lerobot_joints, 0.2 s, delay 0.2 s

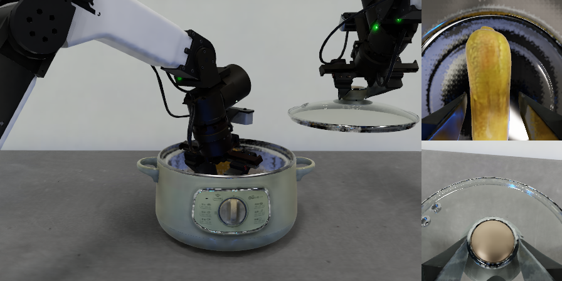R joints 6 86 75 -28 1 0, 444 -276 229, 75 3 -66, 5 -100 1, 46. L joints -43 122 101 -47 -1 0, 362 -38 69, 23 -23 -95, -68 -73 1, 51. Camera -334 -15 334, 97 1 -24, 1 -100 0
{"right_j1.pos": 5.8, "right_j2.pos": 85.6, "right_j3.pos": 74.7, "right_j4.pos": -27.8, "right_j5.pos": 1.3, "right_j6.pos": 0.0, "right_grip.pos": 52, "left_j1.pos": -43.2, "left_j2.pos": 122.5, "left_j3.pos": 100.7, "left_j4.pos": -47.4, "left_j5.pos": -0.5, "left_j6.pos": 0.2, "left_grip.pos": 59}

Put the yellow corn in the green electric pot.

{"right_j1.pos": 7.1, "right_j2.pos": 85.7, "right_j3.pos": 74.7, "right_j4.pos": -27.8, "right_j5.pos": 1.3, "right_j6.pos": -0.2, "right_grip.pos": 1, "left_j1.pos": -43.1, "left_j2.pos": 119.9, "left_j3.pos": 99.2, "left_j4.pos": -47.8, "left_j5.pos": -0.3, "left_j6.pos": 0.3, "left_grip.pos": 60}
